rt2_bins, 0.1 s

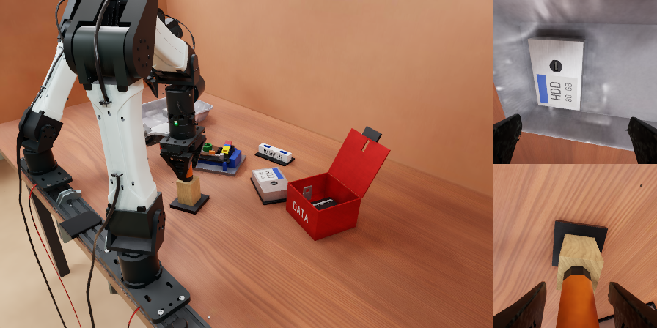R 217 -82 98, 0 1 -100, 86 51 0, 54. L 469 373 123, 16 6 -99, -99 -1 -16, 86. Camera -183 -695 521, 60 62 -50, 72 -70 0

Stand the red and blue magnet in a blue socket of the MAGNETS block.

0 128 128 144 127 131 128 103 128 128 128 128 128 128 12
